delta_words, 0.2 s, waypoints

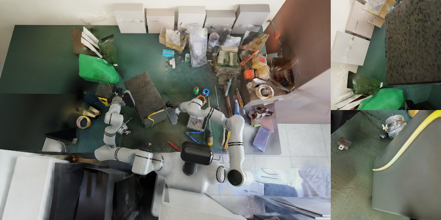R -4 1243 377, -47 85 22, -41 -43 80, 0. L -296 1168 483, -6 64 76, 29 74 -60, 0. Camera 1403, -1 96 28, 100 1 0

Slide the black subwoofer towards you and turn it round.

R left 15 up 6 near 15 cw 1 tipleft 1 L right 0 tipaway 0
